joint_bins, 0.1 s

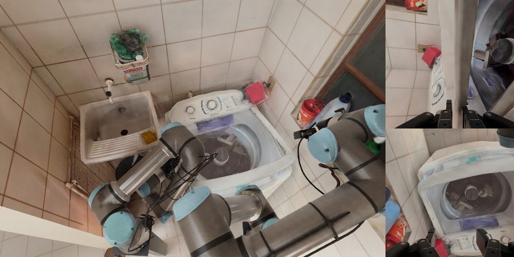R joints 27 -129 108 -77 -65 -69, 323 -395 1084, 43 7 -90, -15 99 1, 62. L joints 44 -14 142 -298 -81 -95, 436 103 679, 79 -58 -19, -18 7 -98, 15. Camera -105 14 1737, 56 2 -83, 4 -100 0

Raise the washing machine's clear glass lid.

128 128 128 128 128 128 182 126 133 125 124 130 132 42
